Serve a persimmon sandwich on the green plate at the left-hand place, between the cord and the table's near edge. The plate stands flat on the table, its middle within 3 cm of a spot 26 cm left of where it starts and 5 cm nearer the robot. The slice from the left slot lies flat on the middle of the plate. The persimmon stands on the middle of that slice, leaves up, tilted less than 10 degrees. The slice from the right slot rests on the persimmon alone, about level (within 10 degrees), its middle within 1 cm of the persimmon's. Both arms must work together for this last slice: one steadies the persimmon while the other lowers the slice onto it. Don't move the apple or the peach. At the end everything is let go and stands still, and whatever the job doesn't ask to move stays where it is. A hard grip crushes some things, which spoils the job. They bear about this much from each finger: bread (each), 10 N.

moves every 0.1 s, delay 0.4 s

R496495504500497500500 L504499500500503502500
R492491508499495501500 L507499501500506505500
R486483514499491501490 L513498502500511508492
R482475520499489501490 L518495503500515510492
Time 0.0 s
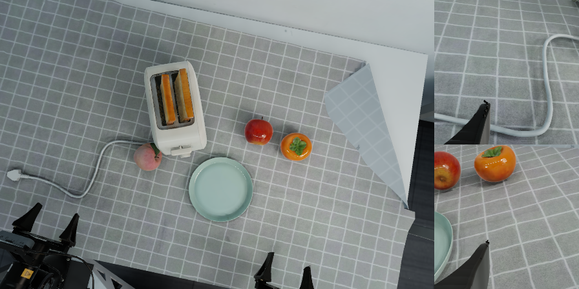C584 R545700196530538587590519461100 L397701228527544586596489475100

R478471526500487501488 L523492503501518511491
R476471530499486501492 L525491504502519512495
R475472532499486501489 L527492503503520513492
R474473533499487500492 L528492503503520513494
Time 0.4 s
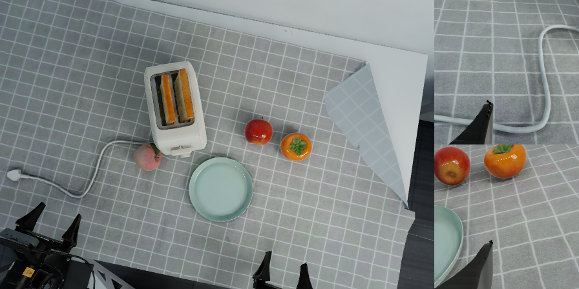C584 R542698198524541588592519466093 L399702228530548582595494469094

R482481523500492500500 L520492503503514508500
R482483524500493500493 L521493502503514508494
R479484527499492500493 L524494502503516509494
R474481533499491500490 L530495501503520511491
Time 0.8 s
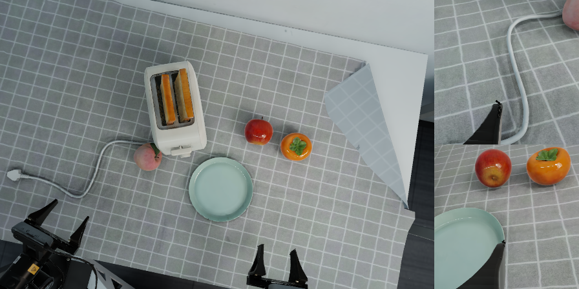C584 R535690207509544590596521480078 L407702228539554574586507450084

R472480535499491500493 L533495501503521512494
R480486525500494499500 L524495501503515508500
R480487525500494499493 L525495501503514507494
R477488528499493499493 L528496500502516509494
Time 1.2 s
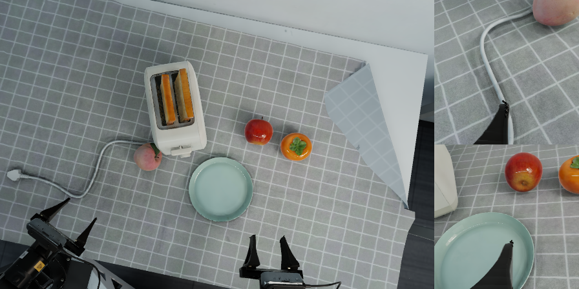C584 R528685215499546589597522490068 L413701228545558568575516436075

R472486534499492499491 L534497499503519511491
R470485536499492499494 L537497499504521512494
R479490525500495499500 L527498499503514508500
R478491524500495499493 L528498499503514508493
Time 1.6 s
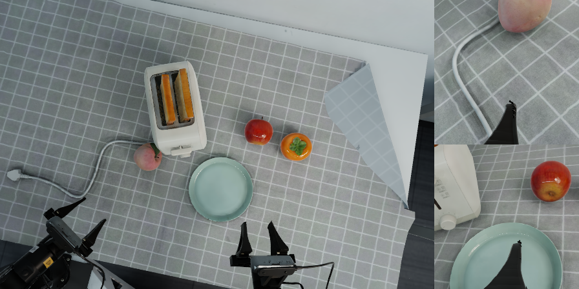C584 R521681223492548587597523496058 L421701228549563560560525424067

R476493528499495499493 L532500499503515509493
R471489533500494499491 L538501498503518512490
R470490535500494498493 L540502497504519513493
R469491535500495498490 L541504497504519514490
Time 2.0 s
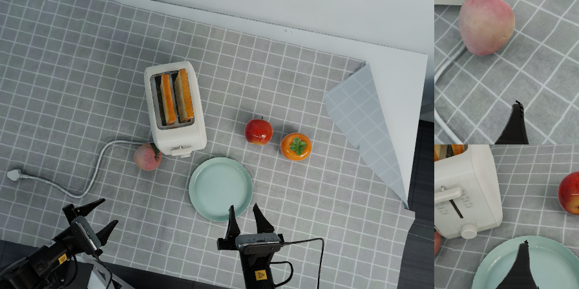C584 R514678233486550585597522502049 L430702227552569551540533415059

R469492535499495498493 L540506496505519515493
R480495524499497498500 L527504498503513511500
R481496523500497497500 L527505497504512511493
R477497526500498498500 L531506497505514513493
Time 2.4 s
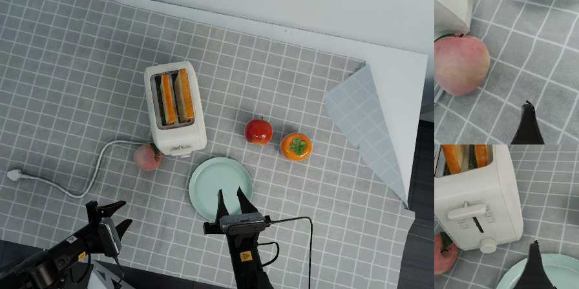C584 R505675243482551584597522508037 L442703226551575543518539410046

R472495532500498498500 L539508495506516515489
R470494534 L541508495507517515492
R480496523 L527506497505512511500
R480497523500498497500 L526506496505512511495
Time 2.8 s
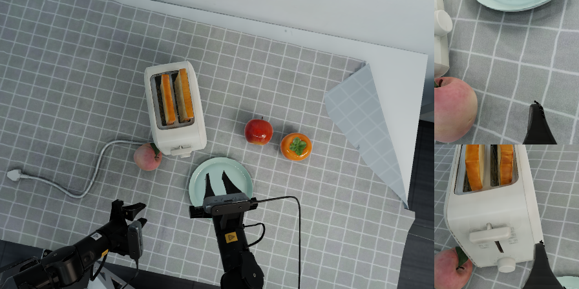C584 R497673251479551583597521511032 L453705225547580537498543410036

R477497526500498497500 L530507495506513513495
R481498521 L524505495505510510500
R481500519 L523506495505510509500
R481500519 L522506495505511509500
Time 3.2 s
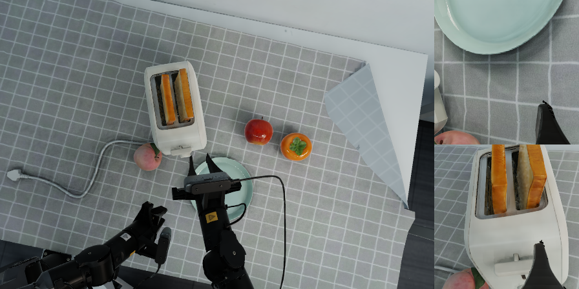C584 R488671261478551583597521513032 L464707224541584535476546415026

R480500520500499499500 L523506495505511510500
R486501514 L516504496503508507500
R489503512 L512505496502506506500
R490503511 L511506496502506505500
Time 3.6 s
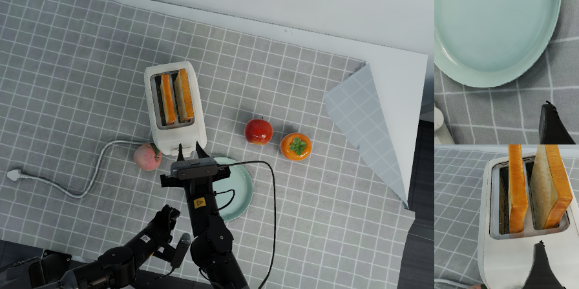C584 R482670267478551583597520514032 L472709223536587534462547420023

R490503511 L512506496502506505500
R491503510 L511506496501505505500
R492503509 L509505497501504504500
R492503508 L508505497501504504500
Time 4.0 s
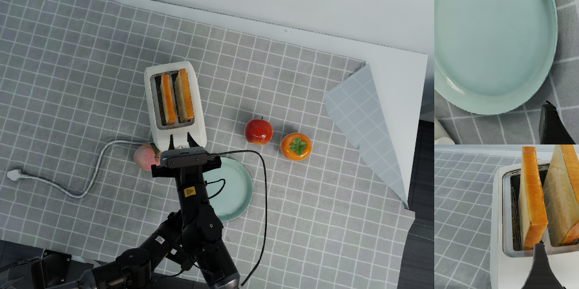C584 R478670272477551583597520514032 L478711222532588534450547427023

R492503508 L508505496501503504500
R492503508 L509505496501503504500
R494502506 L506504497500502502500
R496502504 L503502497
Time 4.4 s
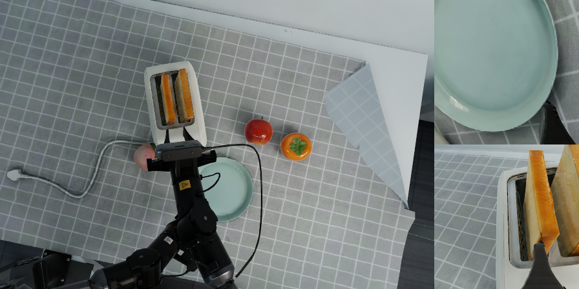C584 R476670275477551583597520514032 L481712222530589534444546431023

R497502502 L501501498
R497502501 L501501498
R497502501 L501501498
R497502501 L501501498
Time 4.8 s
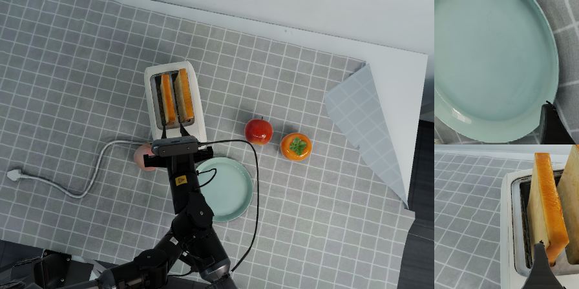C584 R474671277477551583597520514032 L483714221529589534441545433023

R498501501 L501501498
hold
hold
hold
